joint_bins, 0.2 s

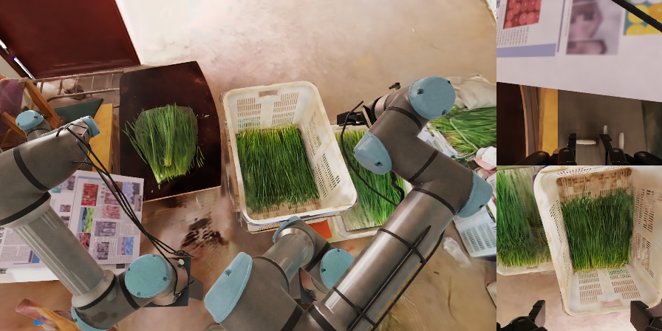R joints 46 -126 110 -94 -69 -41, 377 -326 606, 47 3 -88, -1 100 3, 88. L joints 122 -49 90 -131 -90 21, 505 741 156, 0 0 -100, -18 98 0, 27. Camera -97 8 1248, 47 -3 -88, -2 -100 2

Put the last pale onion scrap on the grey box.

128 128 128 128 128 128 255 122 118 135 130 128 124 80
